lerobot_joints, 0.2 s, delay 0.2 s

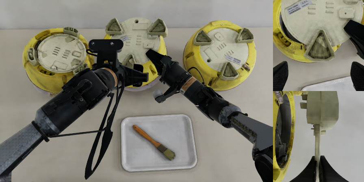R joints 25 98 -48 -28 -52 -88, 403 -26 271, 71 71 4, -23 18 95, 4. L joints -47 86 -83 20 55 -47, 331 51 298, 62 -21 -76, -14 -98 15, 83. Camera -3 -11 863, 44 4 -90, 2 -100 -4
{"right_j1.pos": 24.8, "right_j2.pos": 97.7, "right_j3.pos": -47.8, "right_j4.pos": -27.6, "right_j5.pos": -51.7, "right_j6.pos": -87.6, "right_grip.pos": 4, "left_j1.pos": -46.6, "left_j2.pos": 86.3, "left_j3.pos": -82.7, "left_j4.pos": 20.5, "left_j5.pos": 54.8, "left_j6.pos": -46.5, "left_grip.pos": 83}

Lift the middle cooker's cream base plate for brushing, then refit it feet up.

{"right_j1.pos": 24.8, "right_j2.pos": 97.7, "right_j3.pos": -47.8, "right_j4.pos": -27.4, "right_j5.pos": -51.7, "right_j6.pos": -87.6, "right_grip.pos": 0, "left_j1.pos": -45.0, "left_j2.pos": 89.4, "left_j3.pos": -82.2, "left_j4.pos": 20.0, "left_j5.pos": 50.2, "left_j6.pos": -45.0, "left_grip.pos": 84}
